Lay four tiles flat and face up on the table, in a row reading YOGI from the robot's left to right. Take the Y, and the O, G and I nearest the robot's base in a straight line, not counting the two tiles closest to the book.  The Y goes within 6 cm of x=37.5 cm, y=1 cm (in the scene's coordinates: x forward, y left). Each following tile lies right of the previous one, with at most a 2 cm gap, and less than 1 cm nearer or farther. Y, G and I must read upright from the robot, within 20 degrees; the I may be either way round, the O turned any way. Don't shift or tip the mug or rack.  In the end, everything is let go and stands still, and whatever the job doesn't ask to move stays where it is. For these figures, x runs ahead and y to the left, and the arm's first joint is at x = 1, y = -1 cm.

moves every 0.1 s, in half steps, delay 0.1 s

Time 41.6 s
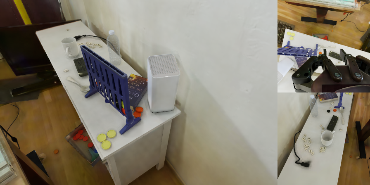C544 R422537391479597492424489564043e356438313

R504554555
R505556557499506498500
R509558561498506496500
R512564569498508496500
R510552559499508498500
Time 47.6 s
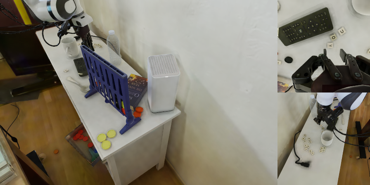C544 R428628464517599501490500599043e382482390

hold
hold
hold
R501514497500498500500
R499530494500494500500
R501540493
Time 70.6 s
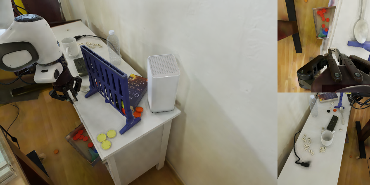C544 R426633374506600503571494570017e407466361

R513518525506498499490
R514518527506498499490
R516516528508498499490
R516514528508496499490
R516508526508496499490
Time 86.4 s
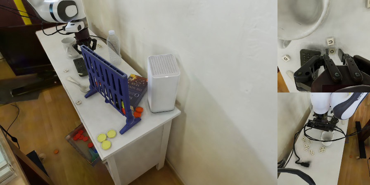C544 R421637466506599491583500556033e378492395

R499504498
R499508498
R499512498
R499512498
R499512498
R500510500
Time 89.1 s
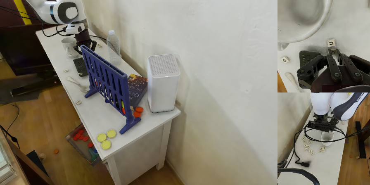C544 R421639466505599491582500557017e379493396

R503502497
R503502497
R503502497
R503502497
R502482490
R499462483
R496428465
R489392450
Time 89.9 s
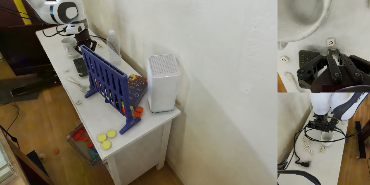C544 R422638465507599491582500557017e378490394

R483362425502500504490
R480346402500496504490
R477376412500496504490
R479402400500490504490
R478428394501488506490
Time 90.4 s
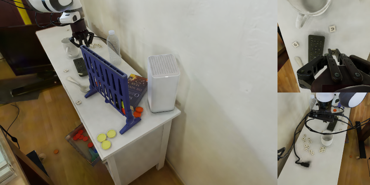C544 R422622457506599491583500555017e376477388

R482442383500484504490
R487460379502482504490
R490472380502482504490
R490482380504482505490
R492482410504484505490
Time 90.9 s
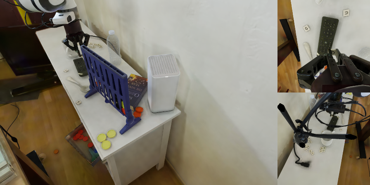C544 R421619438505599491579501561017e376466381

R493490414503484503490
R492496416505484502490
R491504408507482501490
R491498428505486502490
R489496424507486501490
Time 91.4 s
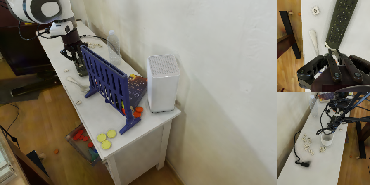C544 R422623423507599492576500565017e378464378

R487496425508484499490
R486498412510482498490
R485492430508486499490
R485490426510486498490
R486488423513486494490
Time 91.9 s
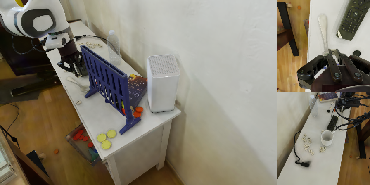C544 R423627410511599496572495569017e381464377

R485488410514486492490
R484486428509488496490
R489486424509490496490
R497486423510490493490
R501488410511490491490
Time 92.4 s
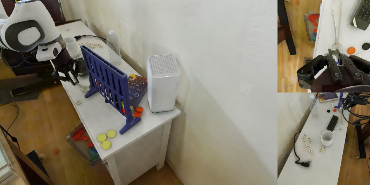C544 R422628397517599503569486571017e384465376

R499490426508490492490
R503494425503492497490
R511496425499494498490
R516496430
R524500433495496504490
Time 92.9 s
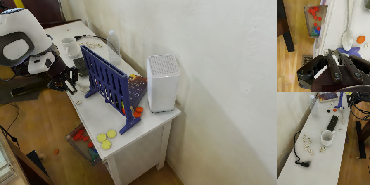C544 R425629382522598504568482571017e388467377

R525504441492498508490
R523502457492498508490
R521506469493498509490
R519512483491496510490
R517514488491496510490
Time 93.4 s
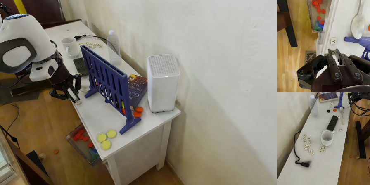C544 R429631373520598498570487571017e394469375

R515516496495496509490
R509516501497496508490
R505516502499496507490
R502514504501494506490
R499514507501494506490
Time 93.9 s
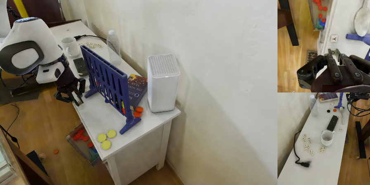C544 R432634372518598496570490571017e396471376

R498514510501496506490
R496512511502496506490
R496506511502496506490
R493502509502496506490
R493498509502496506490
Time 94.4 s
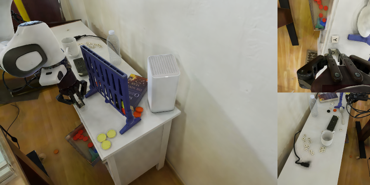C544 R433637372518598495570491571017e397473377

R493496509504496505490
R493494509504496505490
R493494509504496505490
R493494509504496505490
R493494509504496505490
R493494509504496505490
R495494509
R498492505
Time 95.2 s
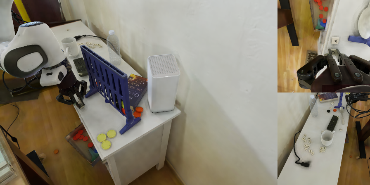C544 R432638372517598496569491572017e398474377

R498490505
R498490505
R496490506
R496490506
R498490505
R497490503
R497490503
R497490503
R497490503
R497490503
R499490503
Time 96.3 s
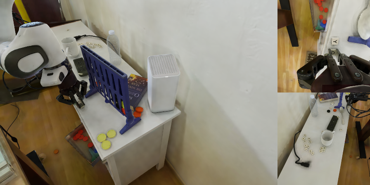C544 R432638373516599496569491572017e399474376

R498492501
R497494497
R494496496
R493496494
R493496494
R493496494
R493498494
R493498494
R494498496
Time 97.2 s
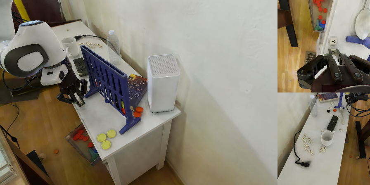C544 R433637374517599497568491572017e399473375

R497498497
R497498497
R497498497
R498504496
R500510496
R500512496
R501512497
R501512497
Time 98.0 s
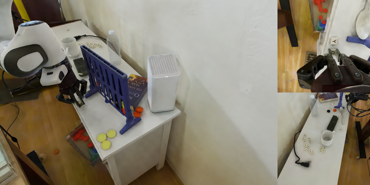C544 R432637373516599497569491572017e400473375

R501512497
R502512499
R502512499
R502512499
R502512499
R501512497
R501512497
R502510499
R504508500
R505508502
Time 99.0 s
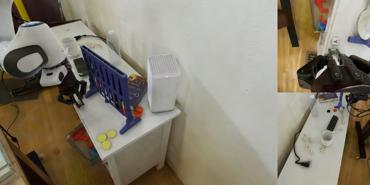C544 R432637373516599497569491572017e400473375

R505508502
R505508502
R505508502
R505508502
R505508502
R503506503
R503504503
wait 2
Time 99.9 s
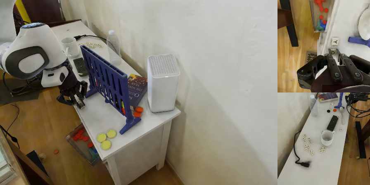C544 R432639373516599497568492573017e400474376

hold
hold
R498498501500502500516
R498498501500502500516
R498498501500502500516
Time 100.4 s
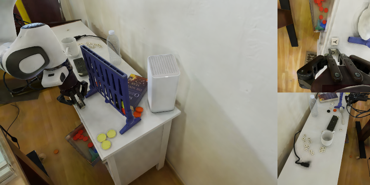C544 R433639373516599497568491573021e400475376

R498498501500502500509
hold
hold
hold
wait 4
R495478504
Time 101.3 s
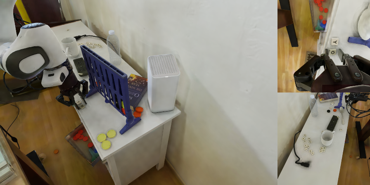C544 R432639373516599497569491572033e400474376

R490460507
R476450515499488503500
R461444515500474504500
R451446517497460508500
R444452517497450508500
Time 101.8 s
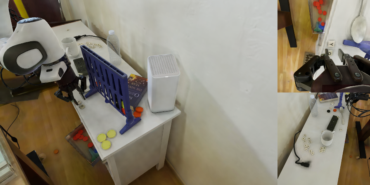C544 R429634378515599500563490577033e397470374

R447456523495444509500
R449460528495442509500
R454464539492442508500
R458466549492442506500
R459470561493440505500
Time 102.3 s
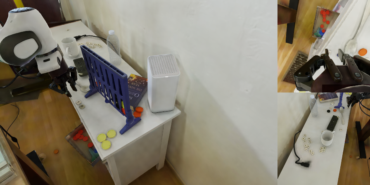C544 R420629386510599503536493593033e392463371

R459472572493440503500
R465478580493440503500
R469480585492440501500
R482486560494456501500
R486488558493456499500
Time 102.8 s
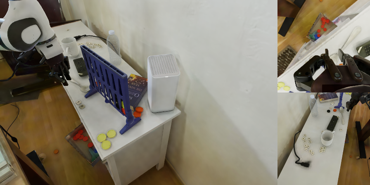C544 R413625399507600504506495600033e387460370

R483490562492452497500
R478490570492444497500
R475490578492442497500
R473492575492440497500
R475492569494440496500
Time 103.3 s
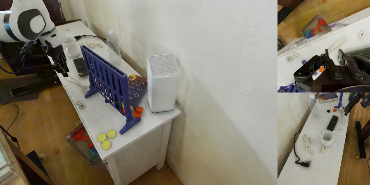C544 R408624413507600505478497598033e385460371

R477496562494440496500
R478498555494440496500
R476502552496440495500
R477506549496440495500
R478510544496440495500
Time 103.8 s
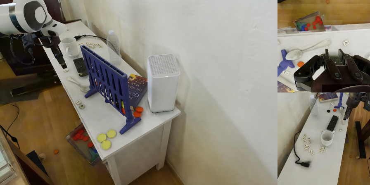C544 R401621427507600507443498582033e383460372

R477512543496440495500
R476514541497440497500
R480514535497444497500
R489516524497456497500
R493516518497462497500
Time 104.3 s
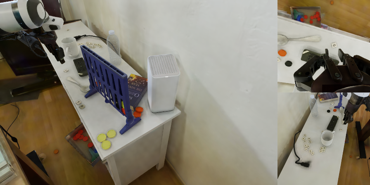C544 R395621434505599510420498560033e383461373

R494516516497464497500
R496516511495472498500
R499520507496478500500
R502524506496482500500
R503526503497484499500
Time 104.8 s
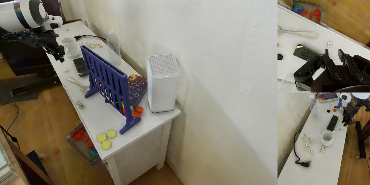C544 R393622437504599511413499549033e385463374

R505528502497488497500
R505530502497490499500
R505528502497492499500
R507524501497492499500
R507520501499492498500
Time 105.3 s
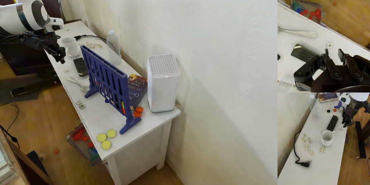C544 R393625437504599510412499548033e386465376

R506516499499492498500
R506514499499492498500
R506512499499492498500
R506512499499492498500
R506512499499492498500
R506512499499492498500
R506512499499492498500
R506512499499494498500
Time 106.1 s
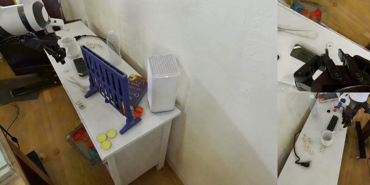C544 R393625437504599509411499546033e386466376

R504508500
R503506501
hold
hold
hold
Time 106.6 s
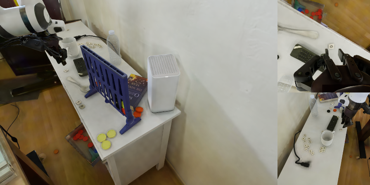C544 R394627437504600509411500545033e386467377

hold
R498514505
R497530508500498500500
R498544510
R499548509
R501540508
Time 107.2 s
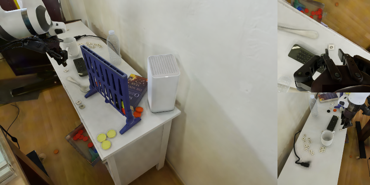C544 R394631438504600509410500544033e386469380

R501534506
R501526506
R501520506
R499518507
R499518507
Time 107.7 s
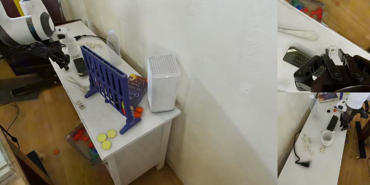C544 R394636438504600509410500543033e386474383

R500516504
R499516503
R499516503
R499510503
R497506503
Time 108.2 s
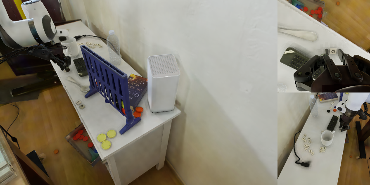C544 R395639439504600509410500543033e386476385

R497502503
hold
hold
hold
hold
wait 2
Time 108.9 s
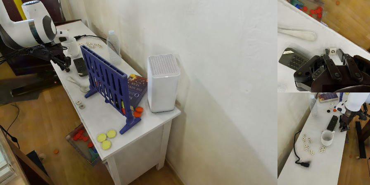C544 R394639439504599509410500544033e386477386

R500500500500500500466
R500500500500500500466
R502500499500500500469
R502500499500500500479
R500500500500498500482
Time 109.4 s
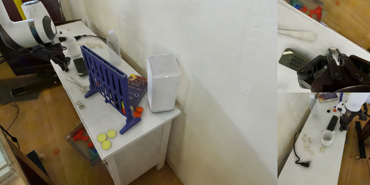C544 R394639439504599509410500544017e385477385

R500500500500498500482
R500500500500500500482
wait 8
R497484488
R495466478500502500490
R500454461501518502490
R507444445499532503490
R516442430500544504490
R522444425500550504490
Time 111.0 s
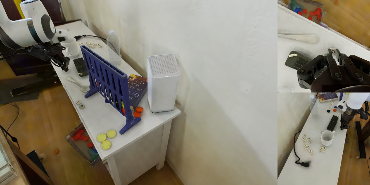C544 R396636435505599509416499554017e385474383

R525450422501554506490
R524456420501556506490
R526462419503556507490
R528466418503558507490
R532468412503558507490
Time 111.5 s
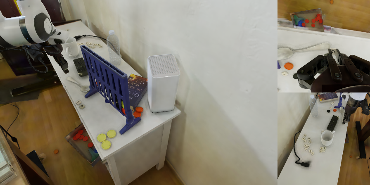C544 R402631424505599509438496579017e386468379

R533470410502558506490
R535472404502558506490
R536472402504556505490
R524474424502542504490
R525476422502540504490
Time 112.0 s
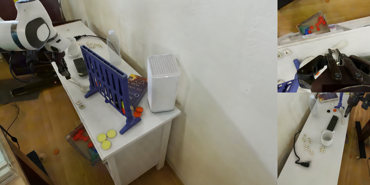C544 R410630409506599509467494594017e388465375

R526478419503542503490
R523480427503538503490
R527482416503538501490
R530484413501542502490
R527484421501538502490
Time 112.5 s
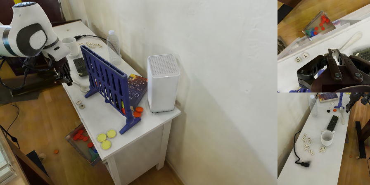C544 R416629399508599508487493599017e391465373

R529486416503540501490
R534486411502544499490
R528486423502538499490
R529490420500542500490
R532494419500546500490
